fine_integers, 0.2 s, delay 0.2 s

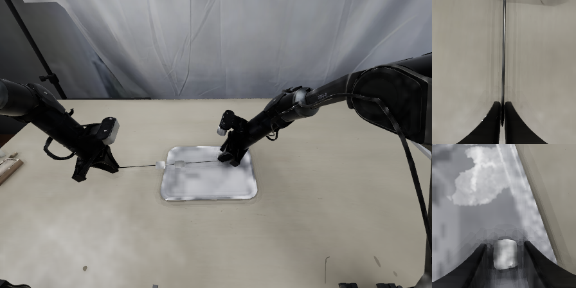R 388 -27 24, 12 60 -79, 98 -20 -1, 32. L 314 276 52, 2 -35 -94, -100 -8 1, 1. Camera -15 -4 459, 71 0 -70, -1 -100 -1
38784,-2679,2368,-20458,-16573,-6882,3242,31365,27604,5167,21168,-19438,3697,140

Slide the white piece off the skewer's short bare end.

38591,-2508,5680,-20477,-16732,-6883,3342,31371,27606,5166,21153,-19452,3684,0
